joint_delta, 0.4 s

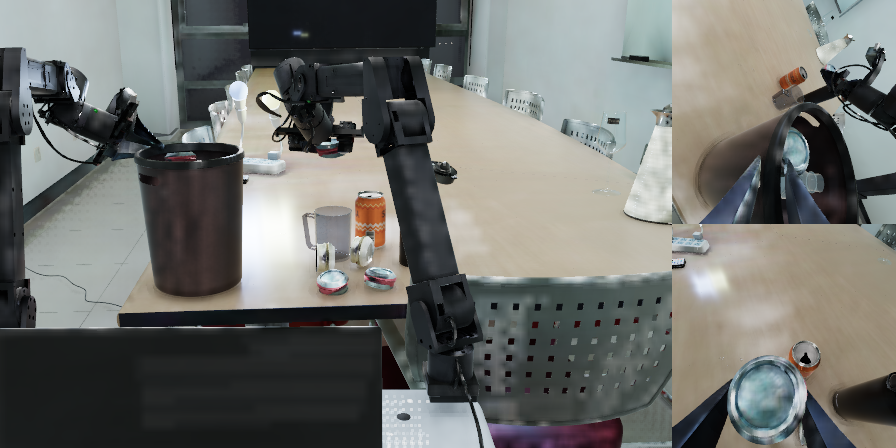R joints 29 116 111 -38 37 29, 524 -136 224, 79 -25 -57, -30 -95 1, 53. L joints 3 105 97 -48 56 0, 438 190 244, 37 -80 -46, -41 -59 70, 19. Camera -854 -151 488, 96 0 -29, 0 -100 -1

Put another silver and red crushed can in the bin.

R582447546432361386493 L500500500500500500496
